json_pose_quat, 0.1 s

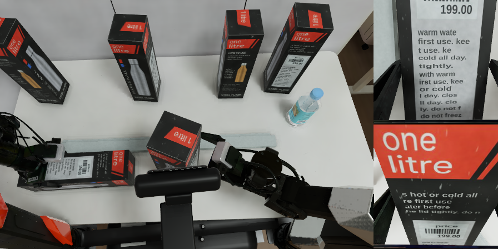R 178 -26 226, 41 91 -5, 91 -41 0, 94. L 186 340 87, -3 -43 -90, -100 -4 5, 94. Camera -2 -32 790, 41 1 -91, -2 -100 -2
{"right": {"position": [0.178, -0.026, 0.226], "rotation": [0.373, -0.608, -0.392, -0.581], "gripper": 0.094}, "left": {"position": [0.186, 0.340, 0.087], "rotation": [0.169, 0.707, -0.672, 0.141], "gripper": 0.094}}

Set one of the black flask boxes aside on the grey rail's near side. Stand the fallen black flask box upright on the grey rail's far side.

{"right": {"position": [0.174, -0.035, 0.228], "rotation": [0.373, -0.609, -0.392, -0.580]}, "left": {"position": [0.191, 0.314, 0.111], "rotation": [0.117, 0.701, -0.695, 0.114]}}
